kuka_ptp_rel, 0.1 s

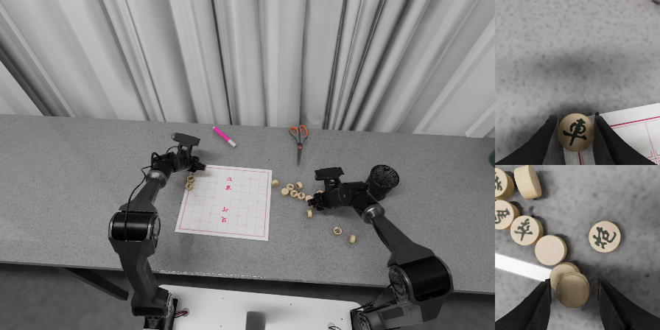R joints 17 91 -63 10 47 -6, 341 -177 35, 28 21 -94, 29 -95 -13, 36. L joints 1 105 -76 -21 29 29, 482 278 33, 58 -13 -80, -25 -97 -2, 25. Camera -116 43 905, 56 3 -82, 6 -100 0

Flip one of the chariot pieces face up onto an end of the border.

R: PTP_REL {A1 0.09, A2 0.06, A3 0.29, A4 0.02, A5 -0.33, A6 0.02}
R: GRIP(35.7)
L: PTP_REL {A1 -0.11, A2 0.08, A3 0.19, A4 -0.06, A5 -0.26, A6 0.02}
L: GRIP(17.8)
